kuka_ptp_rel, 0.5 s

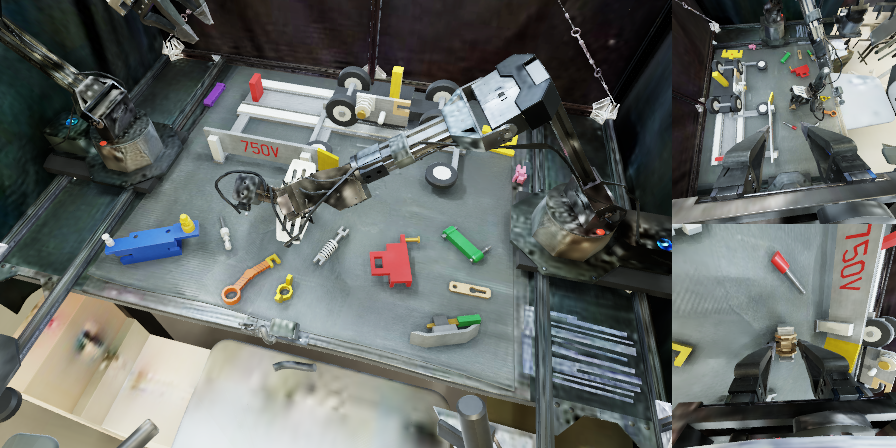R joints 20 37 -11 -41 63 36, -62 56 32, 51 28 -81, 84 -1 53, 33. L joints 0 -45 24 0 66 -1, 2 210 359, 0 -71 -70, -100 1 0, 46. Camera -563 -161 708, 57 15 -81, 25 -97 -1

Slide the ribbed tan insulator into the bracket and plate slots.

R: PTP_REL {A1 -0.13, A2 0.40, A3 0.45, A4 -0.02, A5 -0.74, A6 0.30}
R: GRIP(19.8)
L: PTP_REL {A1 -0.18, A2 -0.06, A3 0.03, A4 0.14, A5 0.03, A6 -0.17}
L: GRIP(45.1)
